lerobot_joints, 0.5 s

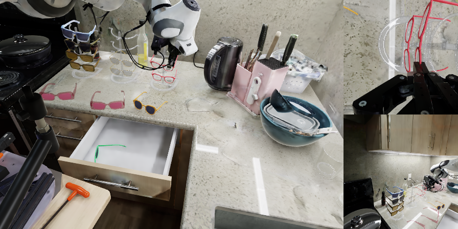R joints -20 64 -15 -56 47 122 28, 760 -310 136, 33 31 -89, 91 15 39, 3. Camera -165 -603 613, 75 22 -63, 32 -95 5
{"j1.pos": -20.5, "j2.pos": 64.5, "j3.pos": -14.6, "j4.pos": -56.1, "j5.pos": 46.7, "j6.pos": 121.8, "j7.pos": 28.0, "grip.pos": 4}

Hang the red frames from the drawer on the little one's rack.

{"j1.pos": -21.3, "j2.pos": 65.2, "j3.pos": -12.1, "j4.pos": -56.8, "j5.pos": 49.9, "j6.pos": 127.1, "j7.pos": 23.3, "grip.pos": 0}
